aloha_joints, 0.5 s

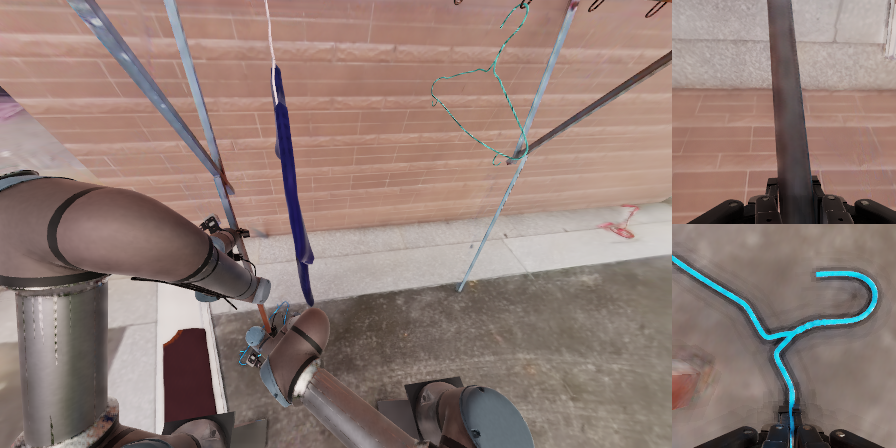R joints 139 19 49 -158 -91 -64, 328 267 17, 0 0 -100, -92 -40 0, 4. L joints 72 -48 125 -213 -73 -12, 663 312 620, 76 6 -65, -5 100 2, 28. Camera 67 6 1356, 63 -12 -77, -12 -99 5
[1.257, -0.836, 2.178, -3.724, -1.280, -0.217, 0.32, 2.421, 0.331, 0.862, -2.756, -1.581, -1.123, 0.04]

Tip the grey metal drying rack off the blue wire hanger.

[1.252, -0.843, 2.177, -3.733, -1.283, -0.217, 0.00, 2.414, 0.296, 0.993, -2.851, -1.580, -1.129, 0.00]
